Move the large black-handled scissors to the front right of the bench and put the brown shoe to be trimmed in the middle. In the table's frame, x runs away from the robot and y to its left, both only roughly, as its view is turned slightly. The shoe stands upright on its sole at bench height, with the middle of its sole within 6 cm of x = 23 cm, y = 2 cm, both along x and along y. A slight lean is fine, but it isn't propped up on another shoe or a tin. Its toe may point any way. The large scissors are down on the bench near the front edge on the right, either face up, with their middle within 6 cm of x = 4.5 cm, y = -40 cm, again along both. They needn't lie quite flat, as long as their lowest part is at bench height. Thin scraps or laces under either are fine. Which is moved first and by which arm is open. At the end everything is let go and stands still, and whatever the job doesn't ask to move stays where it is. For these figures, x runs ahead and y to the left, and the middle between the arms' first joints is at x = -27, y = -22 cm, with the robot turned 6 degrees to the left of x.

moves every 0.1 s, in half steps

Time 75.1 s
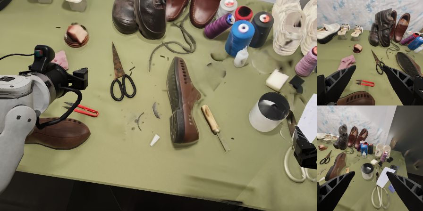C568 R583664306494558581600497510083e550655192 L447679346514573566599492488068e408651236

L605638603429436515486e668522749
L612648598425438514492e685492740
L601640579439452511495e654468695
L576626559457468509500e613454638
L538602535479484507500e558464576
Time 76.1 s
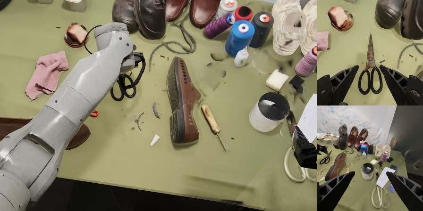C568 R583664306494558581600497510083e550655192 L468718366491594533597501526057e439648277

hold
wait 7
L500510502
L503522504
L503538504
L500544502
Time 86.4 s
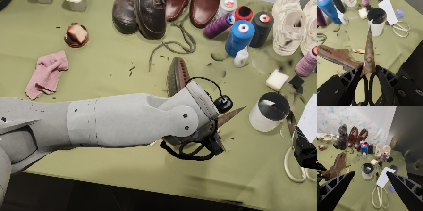C568 R583664306494558581600497510083e550655192 L532693310531594516549499413035e436635290

L591510423502560502490
L584538426500558502490
L577564435502558502490
L550594454501542504490
L532606473500526502490e568482497
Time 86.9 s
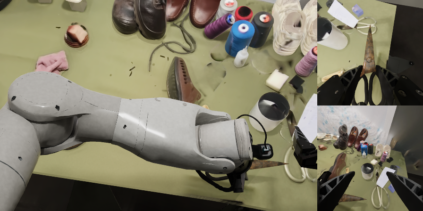C568 R583664306494558581600497510083e550655192 L552707292535594501504499400035e454625296

L513604492500510502490e551496492
L504592501
L500574502
L501562494
L504538497
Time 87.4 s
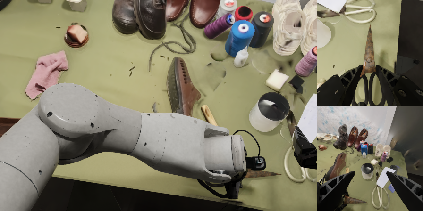C568 R583664306494558581600497510083e550655192 L553725291535594500501500400035e462627293

L500526500
L500512500
L502506498
L501504496
L501502496
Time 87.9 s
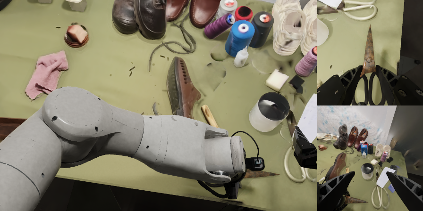C568 R583664306494558581600497510083e550655192 L553728291534594500502500400035e463628292

L500502498e506494501
hold
hold
hold
hold
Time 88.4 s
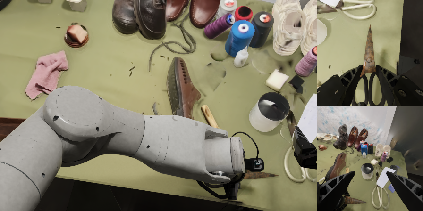C568 R583664306494558581600497510083e550655192 L553729291534594500501500400035e464628292

hold
L500500500500500500522
L500500500500500500522
L500498500500500500520
L498498500
L496484501
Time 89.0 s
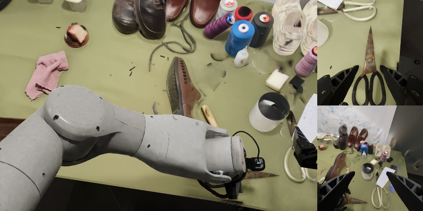C568 R583664306494558581600497510083e550655192 L554728291535594500501500400056e464628292

L496472499
L494438499e480466527
L490410498e471452535
L476384504
L464376502
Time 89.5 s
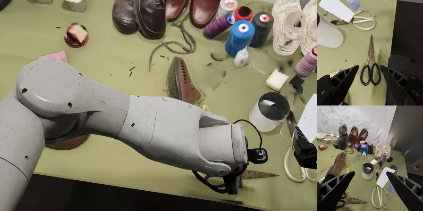C568 R583664306494558581600497510083e550655192 L550711292534594500502500400056e457619299

L434390508
L410410508e403428529
L385450514500504500506e392430519
L377474515502506500506
L365496515498502502508
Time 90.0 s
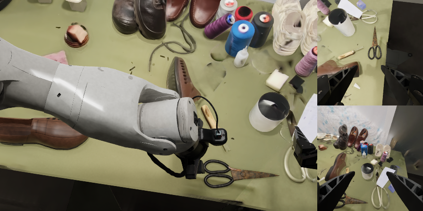C568 R583664306494558581600497510083e550655192 L525693298534594501501500400062e431604304

L369498514498502500505
L367502517500502500507
L369502516500502500505
L369502516498502500507
L369502518498500500505
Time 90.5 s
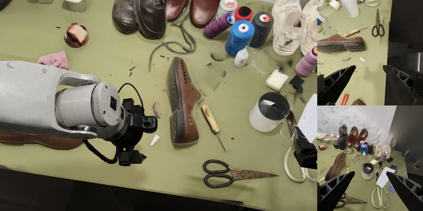C568 R583664306494558581600497510083e550655192 L488693304535594500500501400074e400592291

L367502519498500500507
L369502518498500500505
L370502522500500500506
L366502525e432508403
L364504525e442518402
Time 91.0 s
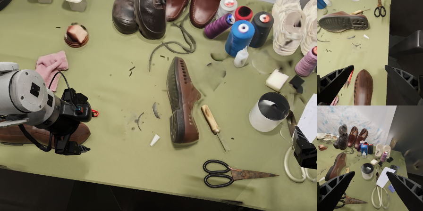C568 R583664306494558581600497510083e550655192 L454694310535594499498500400082e381589270

L367504527
L367506529
L365510527
L376518523
L386524522
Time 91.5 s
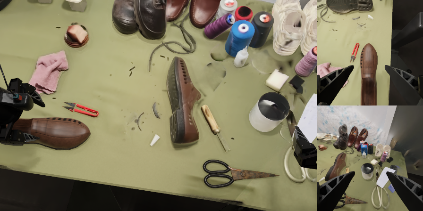C568 R583664306494558581600497510083e550655192 L422696316535594500498501400082e374592255

L411528516
L427532509
L454526503
L470520503
L488510500
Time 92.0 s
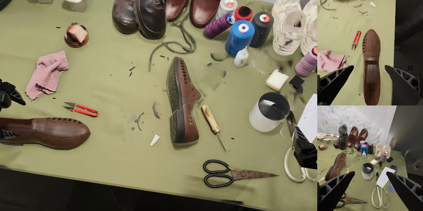C568 R583664306494558581600497510083e550655192 L409701319535594500499501400082e375592257

L495504497
L499502496
L499502496
L499502496
L499502496
L499502496
L499502496
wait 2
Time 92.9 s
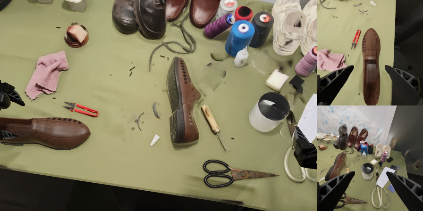C568 R583664306494558581600497510083e550655192 L409702319535594500499500400082e375592258

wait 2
L502510498
L504522497
L508542497
L510558496
L507564495
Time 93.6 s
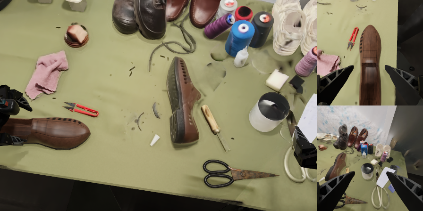C568 R583664306494558581600497510083e550655192 L412711318535594500499501400082e378592264

L506564499
L504554501
L504544499
L500528502
L501516504
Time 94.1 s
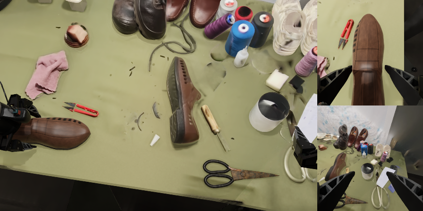C568 R583664306494558581600497510083e550655192 L413722317535594499499500400082e382596272

L499506506500498502460e500510498
L501502504500500500460e497508494
L501498504500500500460
L500500502500500500460
L500500502500500500460
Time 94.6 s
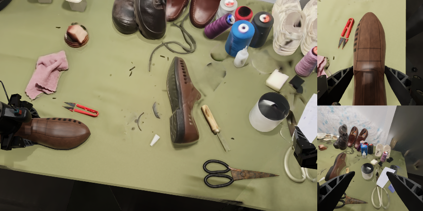C568 R583664306494558581600497510083e550655192 L413723318534594500499500400066e382597272

L500500502500500500460
L500492502
L500484502
L500468502
L505454503
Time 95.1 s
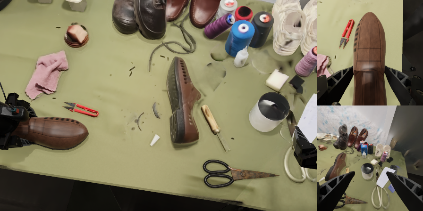C568 R583664306494558581600497510083e550655192 L412719317533594499499499400066e381596270

L507460505
L509470507
L507484505
L505492507
L503496508
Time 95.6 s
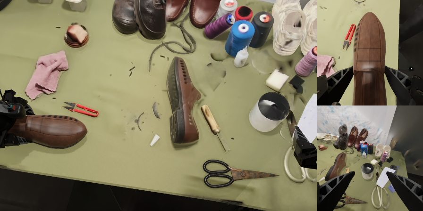C568 R583664306494558581600497510083e550655192 L413715317534594499499499400066e379594266

L503496508
L503496506
L503496506
L503496506
L503498504
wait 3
L507490507
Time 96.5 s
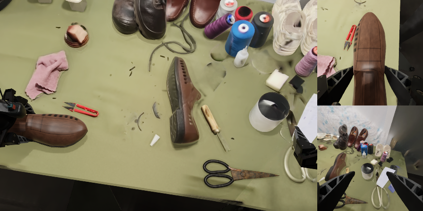C568 R583664306494558581600497510083e550655192 L413714318534594499499499400066e379594267

L514482512
L535466529
L551456541
L579458565
L593470575
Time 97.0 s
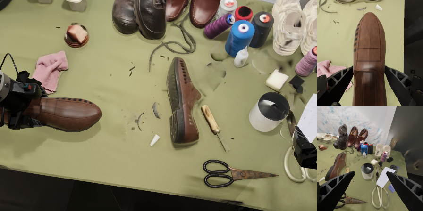C568 R583664306494558581600497510083e550655192 L426706328535594500500500400066e383593273

L596486582
L590500581e560524572
L588506582e565534567
L592506581
L580522573
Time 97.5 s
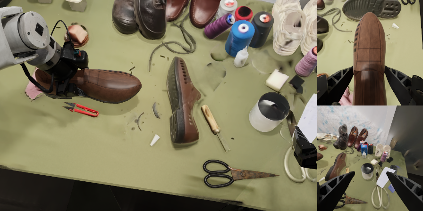C568 R583664306494558581600497510083e550655192 L452705349535594499499500400066e400598291

L567538565
L539558544
L525564533
L507560519
L504550512
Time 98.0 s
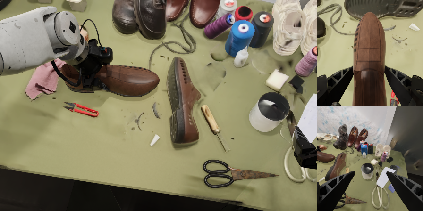C568 R583664306494558581600497510083e550655192 L462719358534594499499500400066e417609299

L499532508
L499520504
L496508503
hold
hold
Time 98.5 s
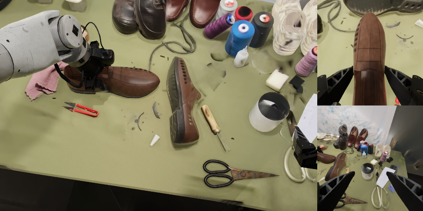C568 R583664306494558581600497510083e550655192 L462722359534594500499500400066e420612299

hold
L500500500500500500518
L500500500500500500518
L500498500500500500516
hold
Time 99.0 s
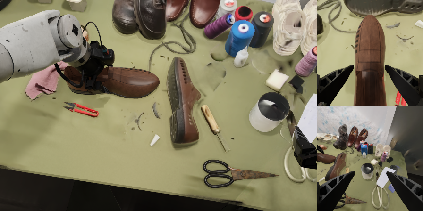C568 R583664306494558581600497510083e550655192 L462722359534594500499500400082e420612299

L498486498
L497474496
L500440498
L501416496
L501394480
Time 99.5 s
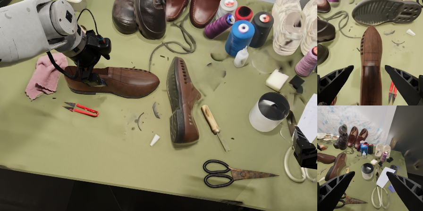C568 R583664306494558581600497510083e550655192 L461707359535594500500500400082e412603298

L498388458
L497408444e425452459
L500432435e432472456
L502460447
L503472467
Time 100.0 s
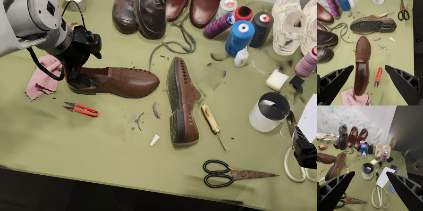C568 R583664306494558581600497510083e550655192 L460689348535594500500500400082e397592290

L501490484
L499498494
hold
L499502496
hold
hold
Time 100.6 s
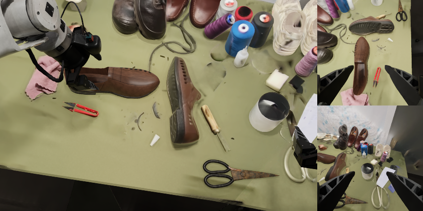C568 R583664306494558581600497510083e550655192 L460688346535594500499500400082e396592289

hold
hold
hold
hold
hold
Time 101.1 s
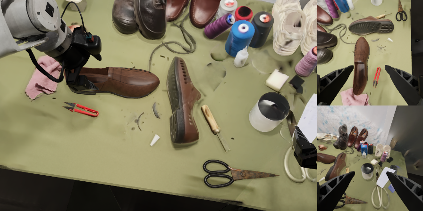C568 R583664306494558581600497510083e550655192 L460688346534594500499500400082e396592289

hold
hold
hold
hold
hold
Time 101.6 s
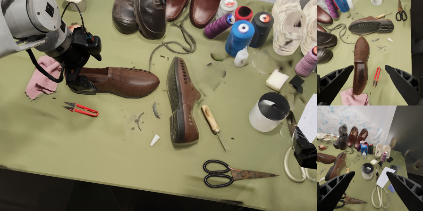C568 R583664306494558581600497510083e550655192 L460688346534594500499500400082e396592289

hold
hold
hold
hold
hold
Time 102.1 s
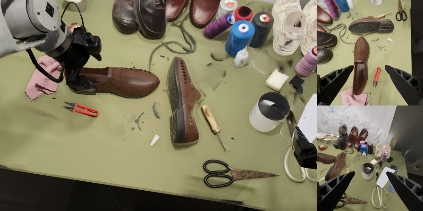C568 R583664306494558581600497510083e550655192 L460688346534594500499500400082e396592289

done
